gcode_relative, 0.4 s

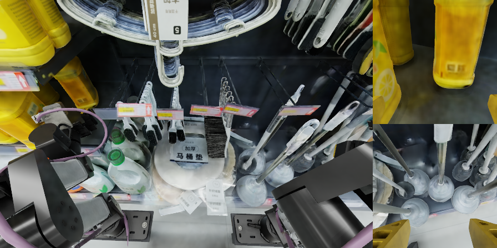R 158 -430 479, 61 -13 -78, -22 -98 -1, 55. L 286 423 471, 88 47 -4, 48 -88 3, 94. Camera -58 6 862, 63 3 -77, 3 -100 -1

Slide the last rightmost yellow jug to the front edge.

T1 G91 G1 X0.0 Y0.0 Z0.0 A0.0 B0.0 C0.0 S55.6
T2 G91 G1 X28.4 Y3.5 Z0.4 A-0.1 B1.0 C0.5 S94.4
